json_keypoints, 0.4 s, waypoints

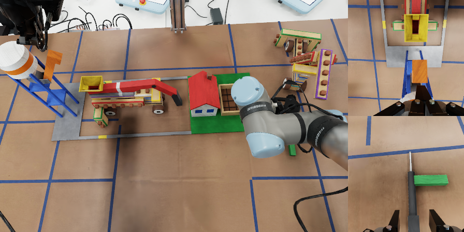R 467 -339 68, -4 -52 -85, -100 9 -1, 39. L 605 352 382, 0 20 -98, -100 -2 0, 0. Camera 192 -19 828, 41 5 -91, 0 -100 -5
{"right": {"points": [471.2, -275.9, 169.8, 496.3, -341.4, 68.1, 437.6, -336.3, 67.4]}, "left": {"points": [605.1, 328.0, 499.7, 594.5, 352.2, 382.3, 614.6, 352.7, 382.3]}}

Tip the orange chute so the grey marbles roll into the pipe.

{"right": {"points": [470.2, -281.1, 162.7, 495.4, -347.5, 61.6, 436.6, -342.3, 60.8]}, "left": {"points": [605.1, 328.0, 499.5, 594.4, 352.2, 382.1, 614.6, 352.7, 382.1]}}
